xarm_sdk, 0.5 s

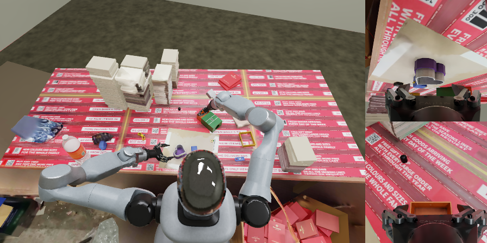R 708 -61 57, 37 33 -87, 68 -73 0, 100. L 391 137 66, 39 -77 -51, 89 45 0, 85. Camera -154 36 1192, 56 3 -83, 3 -100 -2
right.set_servo_cartesian([707.9, -61.2, 56.6, 179.8, -29.8, 42.9])
right.set_gripper_position(845)
left.set_servo_cartesian([391.2, 137.0, 66.1, -179.9, 59.2, 116.9])
left.set_gripper_position(716)

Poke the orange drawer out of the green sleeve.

right.set_servo_cartesian([707.1, -59.5, 37.0, 179.8, -29.7, 43.0])
right.set_gripper_position(847)
left.set_servo_cartesian([391.1, 137.2, 65.9, -179.8, 59.2, 116.9])
left.set_gripper_position(718)
